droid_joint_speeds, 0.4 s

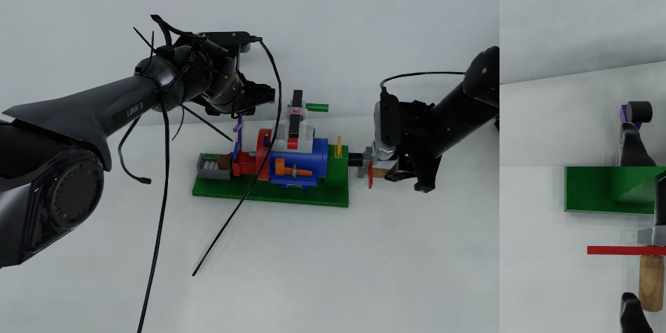R joints 8 118 -79 25 38 -96, 449 -183 61, 29 31 -91, 96 -14 26, 31. L joints -25 134 -112 15 34 -27, 559 63 107, 64 -11 -76, -14 -99 2, 28. Camera -12 20 547, 69 4 -72, 0 -100 -5

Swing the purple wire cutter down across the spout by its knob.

[0.00, 0.00, 0.00, 0.00, 0.00, 0.00, 0.69, 0.01, 0.05, -0.06, -0.01, 0.01, 0.02, 0.70]
